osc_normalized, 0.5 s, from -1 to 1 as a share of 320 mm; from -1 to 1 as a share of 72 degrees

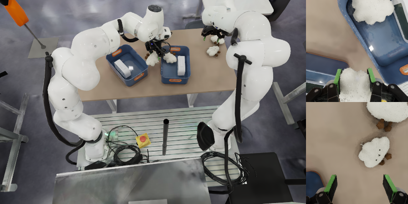R 572 -425 123, 0 0 -100, -27 -96 0, 83. L 447 -24 144, 0 0 -100, -59 -81 0, 47. Camera -317 29 1047, 43 -1 -90, -7 -100 -2

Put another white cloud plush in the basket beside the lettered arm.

[0.000, 0.000, 0.000, 0.000, 0.000, 0.000, -1.00, -0.166, -0.332, -0.017, -0.002, 0.003, -0.285, 0.82]
